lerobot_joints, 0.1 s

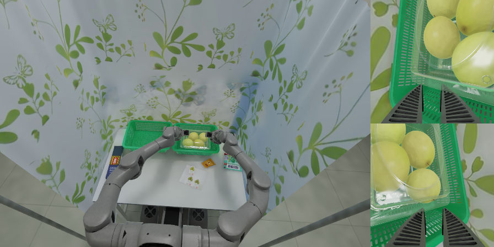R joints -16 -50 -80 -78 6 -26 36, 769 -256 94, 61 15 -78, 79 -13 59, 35. L joints 14 6 80 -51 1 42 -39, 775 -10 79, 56 -13 -82, -83 -9 -55, 36. Camera -103 -61 1245, 65 1 -76, 6 -100 3
{"right_j1.pos": -15.7, "right_j2.pos": -49.7, "right_j3.pos": -80.2, "right_j4.pos": -78.4, "right_j5.pos": 5.9, "right_j6.pos": -26.1, "right_j7.pos": 36.2, "right_grip.pos": 29, "left_j1.pos": 13.6, "left_j2.pos": 5.8, "left_j3.pos": 80.4, "left_j4.pos": -51.0, "left_j5.pos": 1.1, "left_j6.pos": 42.3, "left_j7.pos": -38.6, "left_grip.pos": 30}

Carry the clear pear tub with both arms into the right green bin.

{"right_j1.pos": -18.9, "right_j2.pos": -48.4, "right_j3.pos": -77.6, "right_j4.pos": -77.7, "right_j5.pos": 4.4, "right_j6.pos": -25.0, "right_j7.pos": 35.8, "right_grip.pos": 30, "left_j1.pos": 14.8, "left_j2.pos": 4.4, "left_j3.pos": 80.2, "left_j4.pos": -48.8, "left_j5.pos": 0.9, "left_j6.pos": 40.1, "left_j7.pos": -37.3, "left_grip.pos": 30}
